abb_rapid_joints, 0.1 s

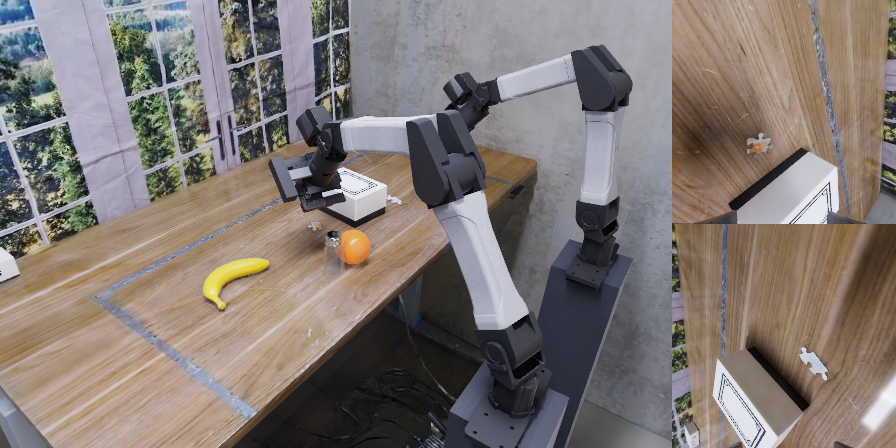R joints -11 101 75 -26 -19 69, 450 -243 133, 64 20 -74, -71 -21 -67, 74. L joints -16 125 110 -35 5 -85, 540 42 132, 59 -25 -77, 71 -29 64, 74. Camera -117 853 641, 53 -69 -50, -79 -61 0
T_ROB_R: MoveAbsJ [-10.8,100.5,74.6,-25.7,-18.6,68.6], vmax, fine, tool0;
T_ROB_R: g_MoveTo 74.0;
T_ROB_L: MoveAbsJ [-15.7,125.5,110.2,-34.9,4.6,-84.5], vmax, fine, tool0;
T_ROB_L: g_MoveTo 74.0;

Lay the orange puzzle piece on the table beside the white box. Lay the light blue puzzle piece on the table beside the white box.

Stop;
